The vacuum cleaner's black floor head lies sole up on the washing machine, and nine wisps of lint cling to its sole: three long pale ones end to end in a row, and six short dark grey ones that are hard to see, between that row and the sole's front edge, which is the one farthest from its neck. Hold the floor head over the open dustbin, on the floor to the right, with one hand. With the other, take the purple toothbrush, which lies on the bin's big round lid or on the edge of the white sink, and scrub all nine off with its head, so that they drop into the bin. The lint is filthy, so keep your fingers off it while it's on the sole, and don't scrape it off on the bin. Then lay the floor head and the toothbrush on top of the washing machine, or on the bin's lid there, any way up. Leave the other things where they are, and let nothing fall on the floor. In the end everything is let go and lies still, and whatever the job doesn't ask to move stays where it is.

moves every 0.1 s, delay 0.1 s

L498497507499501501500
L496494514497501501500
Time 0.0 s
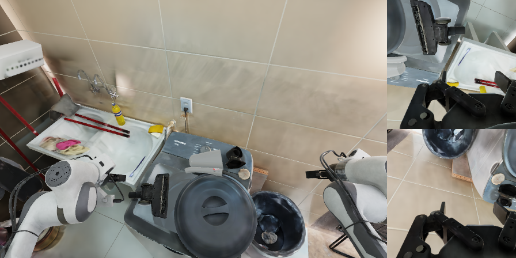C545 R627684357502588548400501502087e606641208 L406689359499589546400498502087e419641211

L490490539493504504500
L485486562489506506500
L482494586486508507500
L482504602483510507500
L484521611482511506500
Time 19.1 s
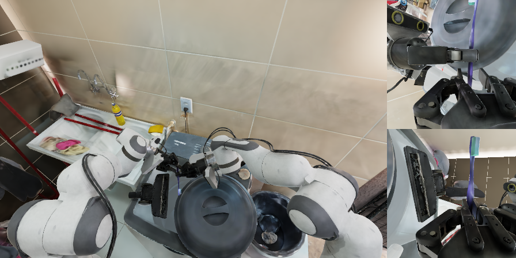C545 R471718379407533484467406497014e584629307 L474719388569572490427567486037e422616288

R500501497 L498501502
R501501498 L498501501
R501501498
R502501499
R508496500 L493495501
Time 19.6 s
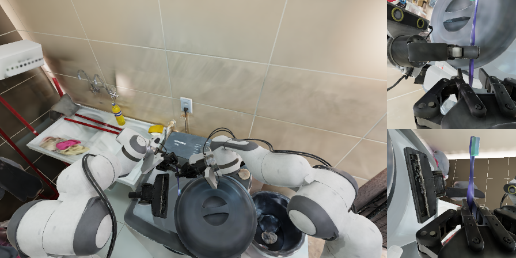C545 R471718379407533484467406497014e584629307 L473719389568572491427567486037e422616288

R513490502 L487489503
R531478507498502499490 L466480507497495501500
R547466512496503499490 L448473510494491501500
R568457518491506498490 L433487508489482502531
R582452521488509497490 L427504504484475502531
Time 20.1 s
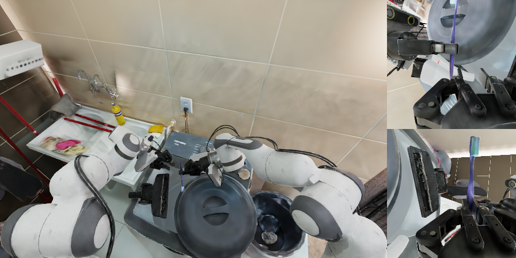C545 R478715383408536486464407499014e587627305 L462715391567574495427565481038e420616286

R592454520485511497490 L428521496481470502528
R595458516483512497490 L431531489479468502519
R596465509481512497490 L432535484479466502510
R596471504480513497490 L432536483479465503500
R596479497479514498490 L433536478479464502500
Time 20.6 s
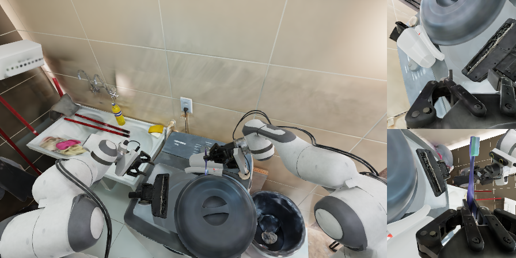C545 R516701395409540494460412525014e601620296 L430725389564576505443552436067e416616284

R596484493478514499490 L434535474479463502500
R595494485477515500490 L436535469479463501500
R594501481477515501490 L438534465479462500500
R590513474477516502490 L448529466481466500500
R586522470476516503490 L457524468484470500500
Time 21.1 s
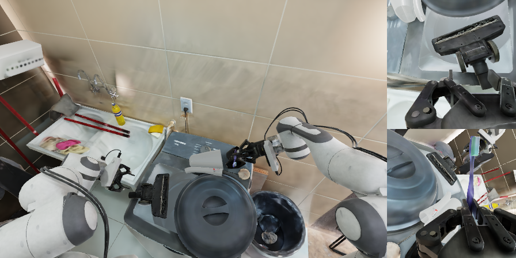C545 R549701395409542500464423554013e609617289 L406738379559580513476533409067e413616283

R578534466477516504490 L472516477488478500500
R571543464478515505490 L482509484492485499500
R557547465481513506490 L492503491495491499500
R546549469483511506490 L497500496497495500500
R531540478488507505490 L499499498498497500500
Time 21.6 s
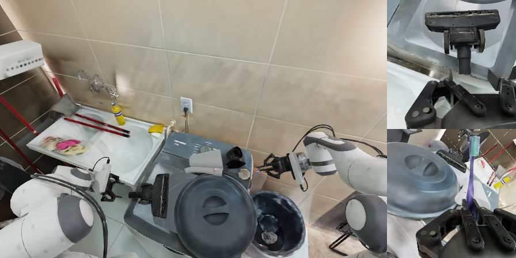C545 R579717384409541507480441578013e615617287 L396744371556581517499521402067e411616282

R520530486492504504490
R509514494496501503490
R504503498500500503490
R502496500502499503490
R502494501502499503490
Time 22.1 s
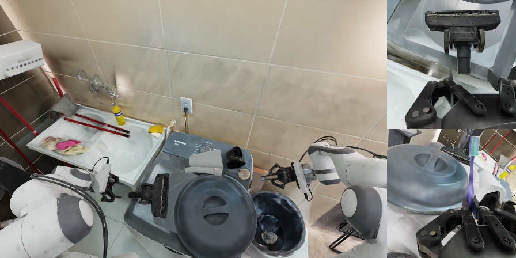C545 R585728379409541508485451586013e616618292 L396744371556581517501520402067e411616282

R502493502502499503490
R502493502503499503490
R503495503503500502490
R503496503
R501498503
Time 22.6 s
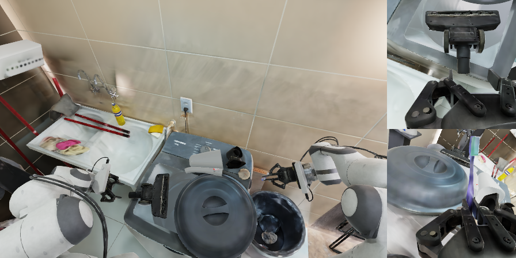C545 R586727379408539508486449585013e616618292 L396743371556581517501520402067e411616281

R499499503
R499499503
R498500502
R498500502
R498501501
hold
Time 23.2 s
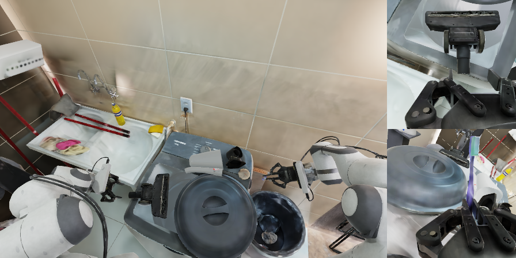C545 R586726379408538509486448584013e616618292 L396743371556581517501520402067e411616281

hold
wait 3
L502507502500501497500
L503513503500502494500
L506526506500503487500
L509536510500504481500
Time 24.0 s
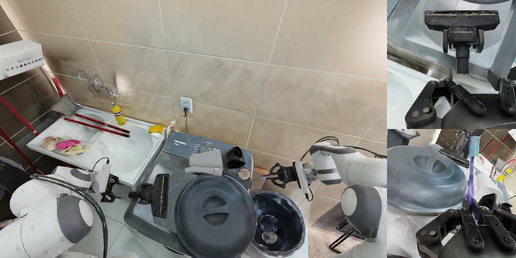C545 R586727380408538509487448584013e616618292 L397745370557581516501519402067e410616284

L511544516501505478500
L512550520501506477500
L516547521502505481500
L519543521502503485500
L520532519503502490500
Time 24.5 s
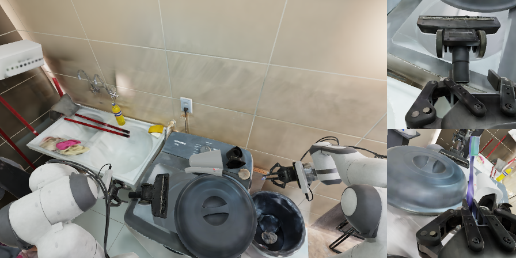C545 R586727380408538509487448584013e616618292 L402759371573567511500516401067e404623303

L522522518504501493500
L517512516505501494500
L513507514505500496500
L507504513505500497500
L505503512504499497500
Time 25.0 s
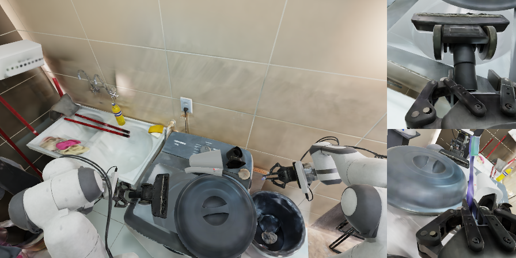C545 R586727380408538509487448584013e616618292 L408767373577564509499515401067e402628312

L503502511504499497500
L503503511504499497500
L503503511504499497500
L503503511504499497500
L502502509503500498500
L501502506502500498500
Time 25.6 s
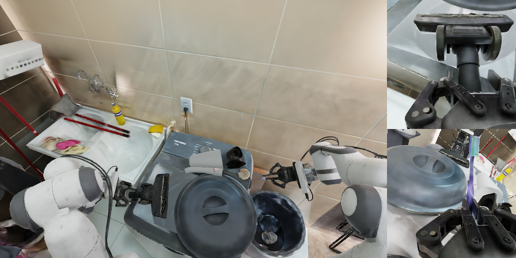C545 R586727380408538509487448584013e616618292 L409767375577563511500517401067e402628313

L500500503
hold
L499497499
L500497499
L501498499
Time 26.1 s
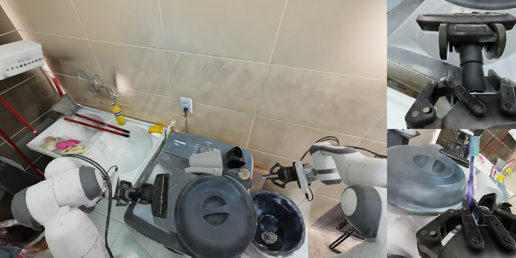C545 R586727380408538509486448584013e616618292 L409768376578561512501519402067e401629314

L501498499
L501499499
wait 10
L500499499500500500460
L500499499500500500460
L500499499500500500460
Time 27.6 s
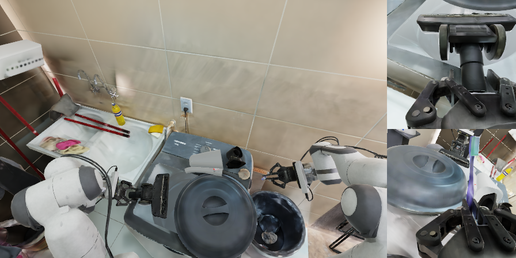C545 R586727380408538509486448584013e616618292 L409768376578561512501519402060e401629314

L501499499500500500460
L501500499500500500460
L501500499500500500460
L501500499500500500460
L501500499500500500460
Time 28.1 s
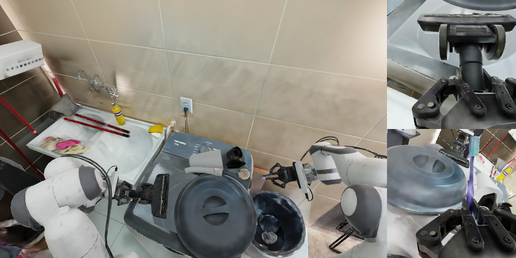C545 R586727380408538509486448584013e616618292 L409768376578561512501519402040e401629313

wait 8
R504503500499500500490 L499496499500500504490
R507506501498501500490 L498491498500499507490
R517515501496502499490 L496477495500497516490
R527523501494504499490 L495464492500496524490
R538533500492505499490 L498448489500493534490
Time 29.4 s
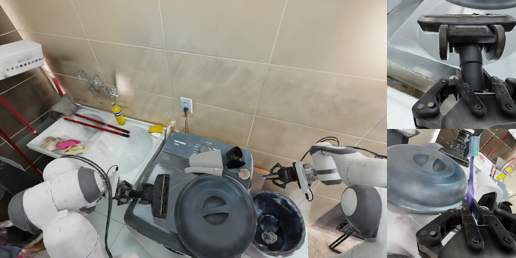C545 R587728380408539510487449585013e617619293 L409765375574566513500519402040e404626308

R545541498490506499490 L503435486501492540490
R549545496490506499490 L513429484502490544490
R551547495490505499490 L521429483503488545490
R551546494490504499490 L529435483504488544490
R550546492490503499490 L532442485505488544490
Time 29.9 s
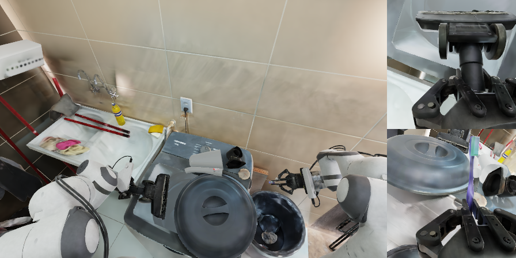C545 R603742378411542516497459591013e620623302 L415743372527595514496516401040e421616270

R549545489490502499490 L530436488505488542490
R548544486489502500490 L526429490505489539490
R547543482489502501490 L508411494504491527490
R546542479489502502490 L492393500504493516490
R545541476490502502490 L501387517504505507490
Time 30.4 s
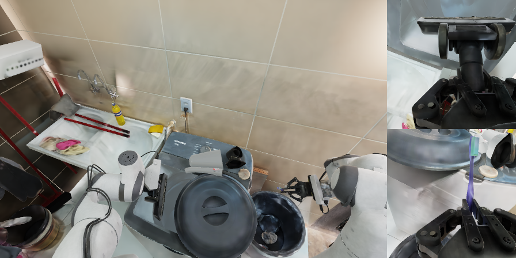C545 R619758373414547518504470595013e625629312 L426720366485597517496516401040e436621243

R544541474490502503490 L518389529503516503490
R542540471490502503490 L548410542501532500490
R541539469490502503490 L571429551499543499490
R539538467490502504490 L588445554498550498490
R538537465490502504490 L597454555497553497490
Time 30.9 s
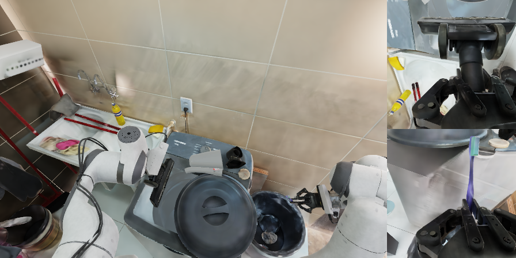C545 R634772364416551519511481598013e632637320 L442688376489596527460521411040e435622240

R536537462489502505490 L602458552497553496490
R535537460489502505490 L606458549498553495490
R532534460490502505490 L609459544499552493490
R529532460491501505490 L612460539500552492490
R524526465492501505490 L614463533502551492490
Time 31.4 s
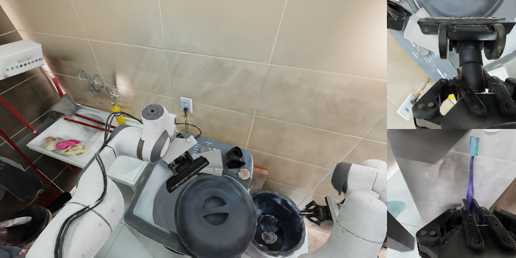C545 R645785351417553519518493598013e640646325 L479676389510595528413522455040e429616258

R520522469493500505490 L616465528503551491490
R515515477495499505490 L618467523505550490490
R511510482496498505490 L620469519506549488490
R507505488498498505490 L621472516507548487490
R505502491499497505490 L622475513508548485490
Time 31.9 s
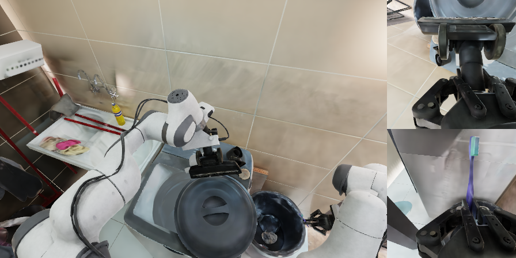C545 R650790344417553518521498598013e645651327 L515668391531593522405529511040e430616276

R504501492499497504490 L623480509510546483490
R504500493499497504490 L624484506510545482490
R504500493499498504490 L623491502511543480490
R504500493499498504490 L623495498512542479490
R504501494499498504490 L621504496512540477490
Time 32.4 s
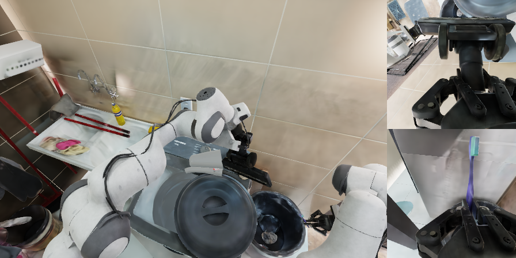C545 R650790343416552517520499598013e645652327 L561666386555583508438535570040e439622298

R503501495499499503490 L619512494513538476490
R502501498 L614523493513534475490
L610532493513532475490
L603544494513528475490
R499499501 L598552495513524476490
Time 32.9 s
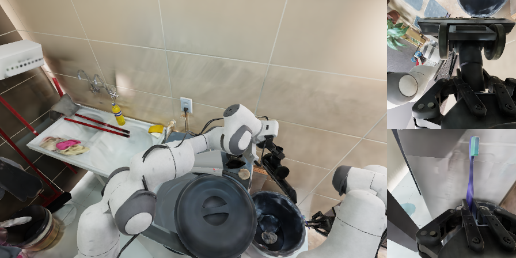C545 R651791342415550516519501598013e647655328 L599679376572569492485526595040e453637315

R499499501 L589563498512520477490
R498499500 L582570500512517478490
R498499500 L571573505511512481490
R498499500 L563573510510508483490
R498499500 L551563515508505485490
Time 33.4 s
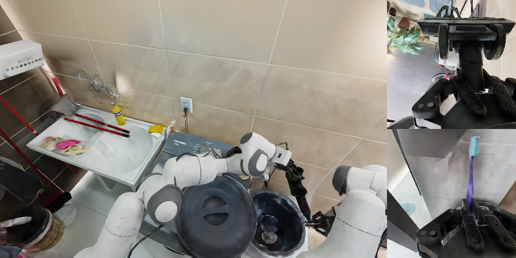C545 R651791342415550516519501598013e647655328 L626708367581556482515510598040e469660324

R498499500 L543552517507503487490
R498499500 L532534520505500489490
R498499500 L524521521504499491490
R498499500 L517507522502497493490
R498499500 L512499521501497495490
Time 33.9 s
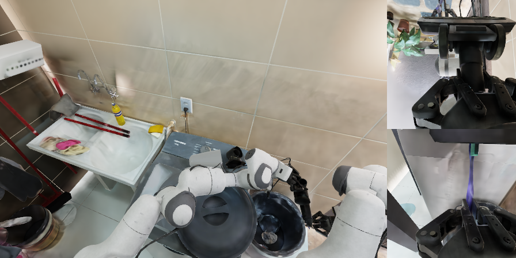C545 R651791342415550516519501598013e647655328 L635725366584550480522502597040e478678325

L509495519500496496490
L507495517500497496490
L506496515500497497490
L505498515499497497490
L504497515499497497490
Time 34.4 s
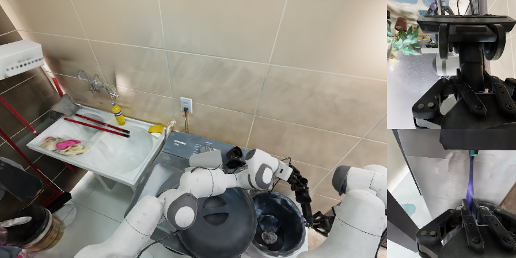C545 R651791342415549516518501598013e647654328 L637725367585549481521501598040e479681324

L503494516500497497490
L501490516501498498490
L500487513
R501501500 L500489507
R502502500 L500493501
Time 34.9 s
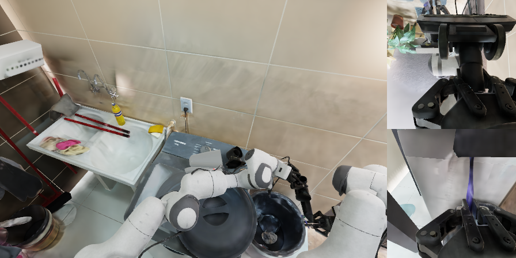C545 R651790342415549516519501598013e647654328 L637724372587547483519501598040e481684324

R501501500 L500498498
L500501496
L499501497
L498501499
L498501500
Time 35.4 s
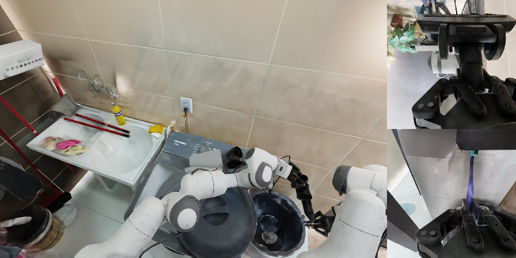C545 R651791342415550516519501598013e647654328 L638724371587547483519501598040e481684323

L498501500
L498501500
L498501500
L498501500
L498501500
L498501500
L498501500
L498501500
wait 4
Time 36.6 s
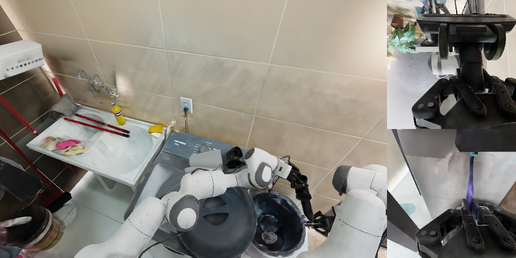C545 R651791342415550516519501598013e647654328 L637724371586547482520501598040e480684324

hold
hold
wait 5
R504496497
R507492493501502500490
R510489493
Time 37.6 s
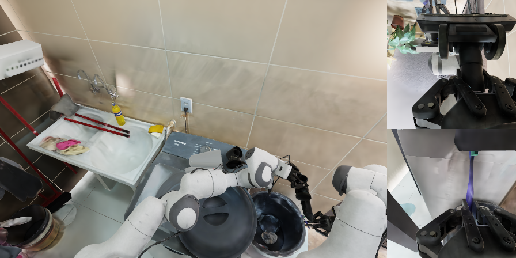C545 R651790342415550516519501598013e647654327 L637724371586548482520501598040e480683324

R512486492
R507483497
R500481501
R495480507
R493480511
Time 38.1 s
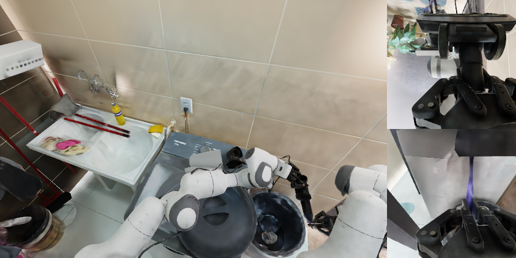C545 R653786342416551518521500598013e646651325 L637724371586548482520501598040e480683324

R496485520
R501490527
R506496533
R511501538
R514503541
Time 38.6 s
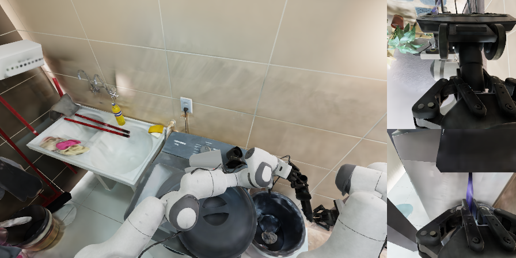C545 R653783350416552517520500598013e645648325 L637724371586548482519501598040e480683324

R514505541
R514506541
R513507540500500504490
R513506540500500504490
R512506539501500504490
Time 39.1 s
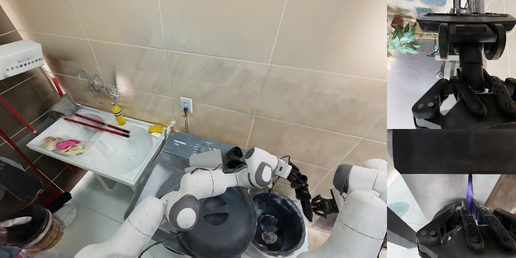C545 R656782364417553517520500598013e645651327 L637724371586548482519501598040e480683324

R512506539501500505490
R512506538501500505490
R512506538501500505490
R512506538501500505490
R511506538501500505490
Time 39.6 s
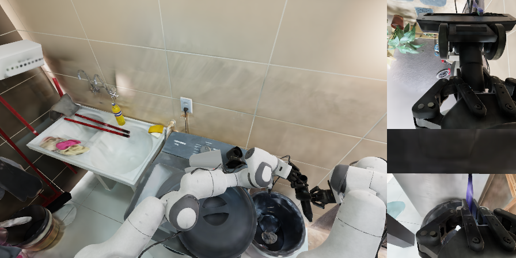C545 R660782378418554517520499598013e646655329 L637724371586548482519501598040e480683324

R510506537500500505490
R510507533500499505490
R509508530501499505490
R511512523501499506490
R512515517501499506490
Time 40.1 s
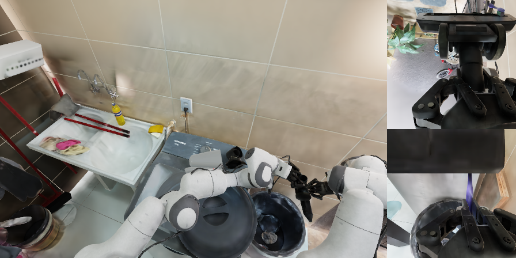C545 R662782389418554517520500598013e647660331 L637724371586548482519501598040e480683324

R511516506501500506490
R508516497501500506490
R502513487501500506490
R497509480501499505490
R493506473502498505490
